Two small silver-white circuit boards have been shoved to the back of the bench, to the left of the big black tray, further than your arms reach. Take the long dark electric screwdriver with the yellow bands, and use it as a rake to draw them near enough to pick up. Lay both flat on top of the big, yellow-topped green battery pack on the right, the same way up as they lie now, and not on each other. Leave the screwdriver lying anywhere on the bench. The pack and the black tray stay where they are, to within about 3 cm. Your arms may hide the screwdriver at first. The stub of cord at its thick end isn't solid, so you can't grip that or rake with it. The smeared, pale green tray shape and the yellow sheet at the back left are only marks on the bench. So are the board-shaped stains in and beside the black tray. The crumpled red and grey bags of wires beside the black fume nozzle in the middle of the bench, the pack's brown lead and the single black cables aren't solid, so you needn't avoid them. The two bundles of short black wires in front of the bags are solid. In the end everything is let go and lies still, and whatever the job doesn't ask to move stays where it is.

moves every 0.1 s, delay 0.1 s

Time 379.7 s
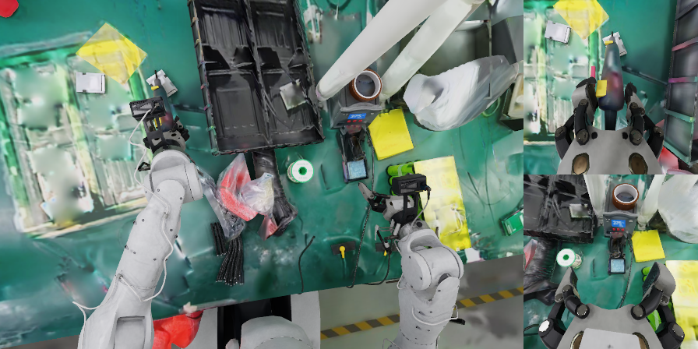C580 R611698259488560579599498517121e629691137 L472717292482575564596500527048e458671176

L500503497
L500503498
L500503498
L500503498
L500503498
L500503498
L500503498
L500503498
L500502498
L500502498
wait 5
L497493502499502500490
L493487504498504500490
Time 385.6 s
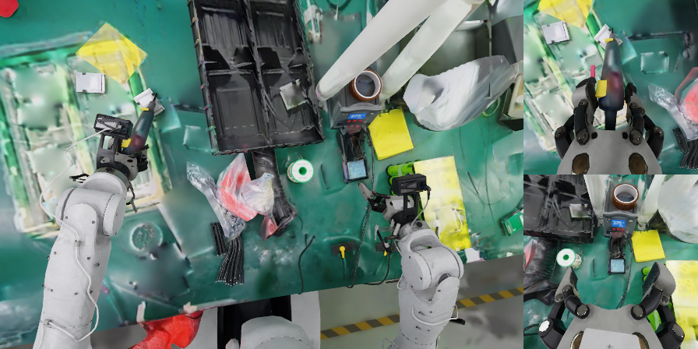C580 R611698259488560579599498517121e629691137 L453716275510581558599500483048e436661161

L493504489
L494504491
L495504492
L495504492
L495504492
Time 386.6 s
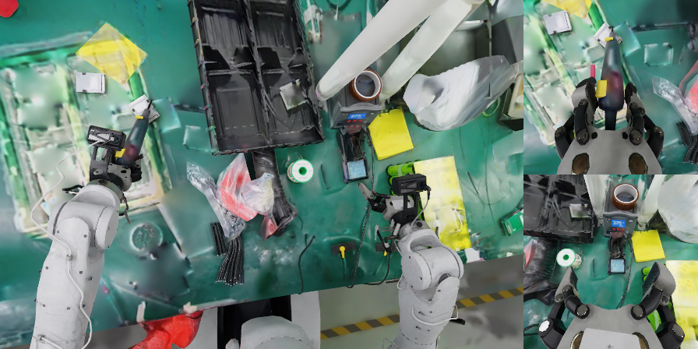C580 R611698259488560579599498517121e629691137 L450716270510581558599500483048e434660156

L498503498
L498503498
L498503498
L498503498
L499503498
L499502498
L499502499
L499502499
L499502499
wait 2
L503493502499498500490
L507486505499496500490
L511480512500493500490
L513478517501490500490
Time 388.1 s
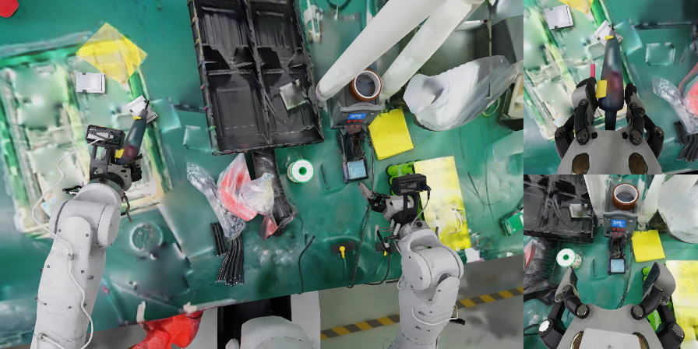C580 R611698259488560579599498517121e629691137 L451713271504583556600501493048e436661159

L511483520502486499490
L509489520502483499490
L507499515501487499490
L506505510501492500490
L504510502501496500490
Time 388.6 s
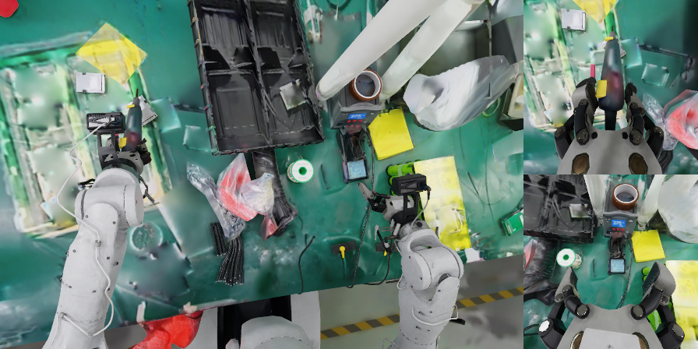C580 R611698259488560579599498517121e629691137 L453713277491583556599501514048e440665164

L505511496
L508508483
L513503474
L514501468
L514501466
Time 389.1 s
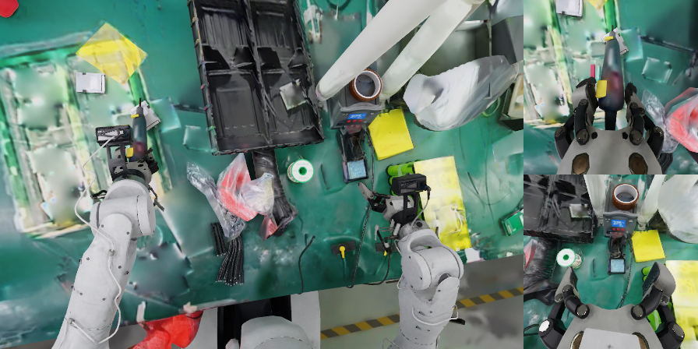C580 R611698259488560579599498517121e629691137 L457716268491582556599500515048e440666158

L509500479e499505482
L508500482e501505484
L509499481
L510500479
L506499488
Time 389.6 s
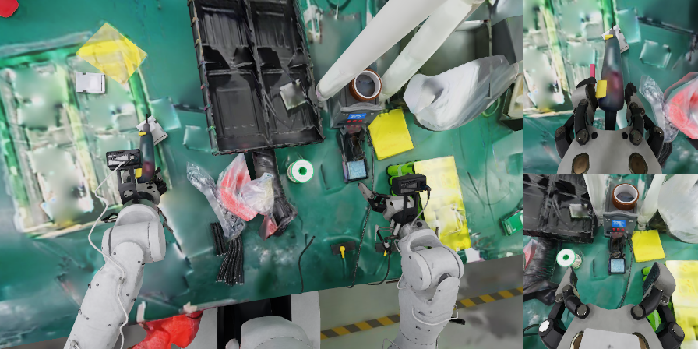C580 R611698259488560579599498517121e629691137 L462718257491582556599500515048e439667149

L505499491
L505498491
L505498490
L504498492
L503498494
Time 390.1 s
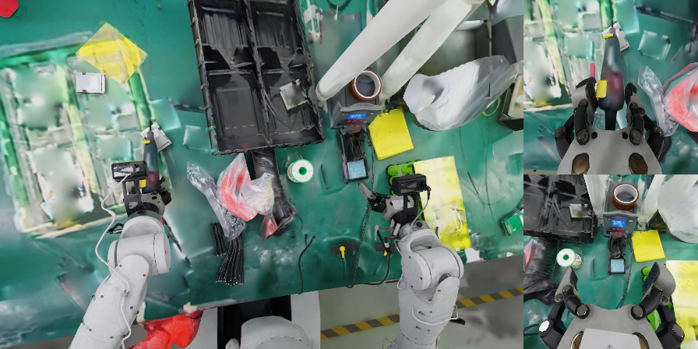C580 R611698259488560579599498517121e629691137 L464718252491583556599500515048e438667145

L503498495
L503498495
L503498495
L503498495
L502497498
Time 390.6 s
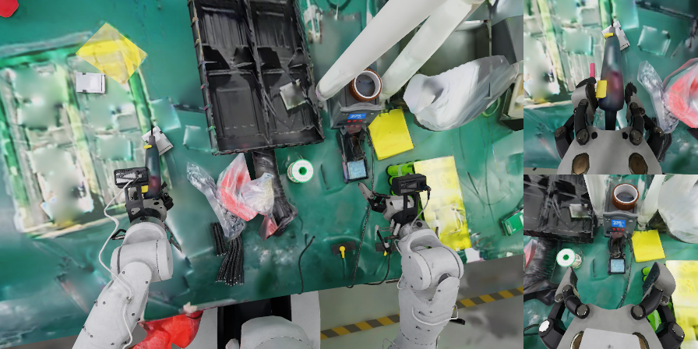C580 R611698259488560579599498517121e629691137 L465718250491583556599500515048e437667143

L502497500
L501497501
L501497501
L501497501
L501497501
L501497501
L501498502
L500498502
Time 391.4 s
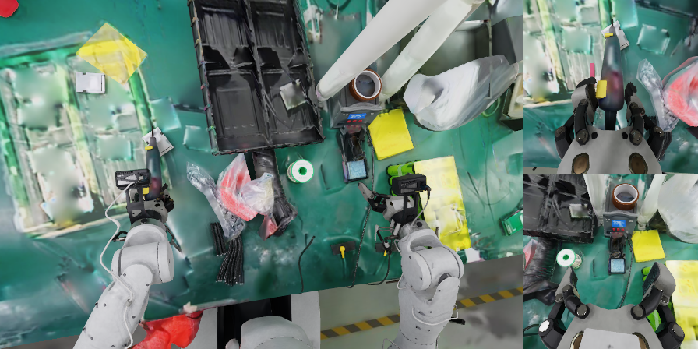C580 R611698259488560579599498517121e629691137 L465718249491582556599500515048e437666144

L500498502
L500499501
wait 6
L499490506499500500490
L497480511497500500490
L493470520496500500490
L490467525495500499490
L484473530497500500490
L479482531498500500490
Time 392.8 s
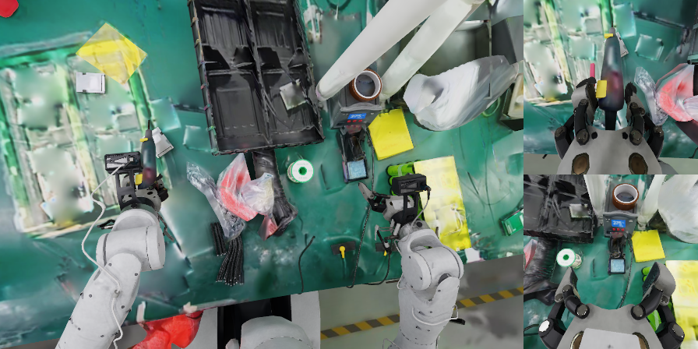C580 R611698259488560579599498517121e629691137 L461706258493586550599500515048e436663154

L482491523e495486521
L481495524499501500490e495486518
L475498527
L473498528
L475498528500500500490
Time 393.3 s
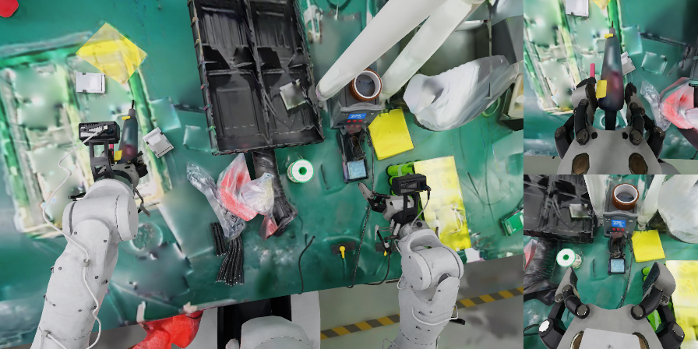C580 R611698259488560579599498517121e629691137 L450703271493587549599500513048e435658164

L476498528
L475498528500501499490e503489521
L476498529e504487523
L473497529
L475497528500500500490
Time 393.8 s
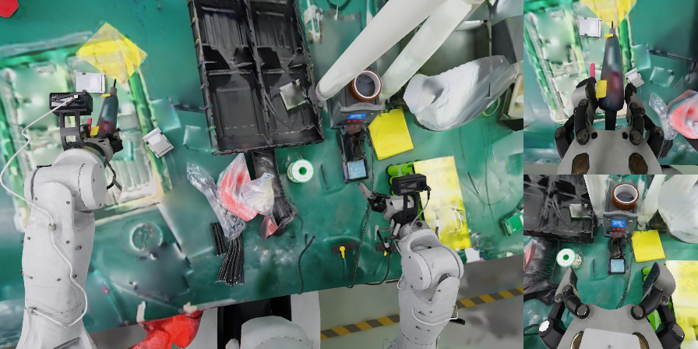C580 R611698259488560579599498517121e629691137 L436702285495587549599500511048e438654175

L474501525
L474504521500501500490
L477505516
L486503510
L489505505
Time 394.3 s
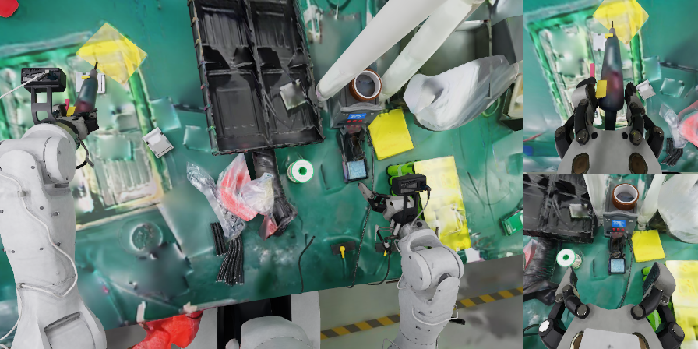C580 R611698259488560579599498517121e629691137 L426704293495587550600500510048e441650184

L489507503
L488508501
L491506501
L493505501
L494504501
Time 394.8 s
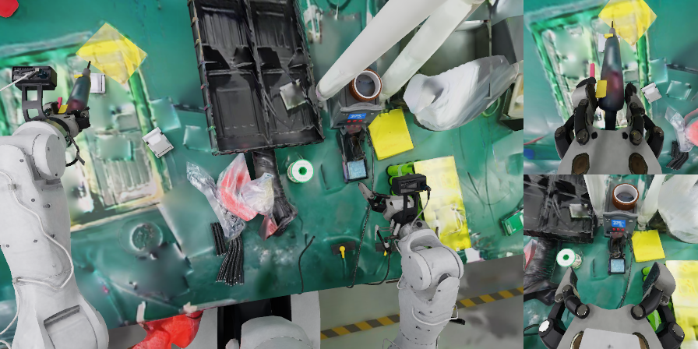C580 R611698259488560579599498517121e629691137 L421707294495587550600500510048e442649186

L495504501
L495503501
L495503501
L495503501
L498502501
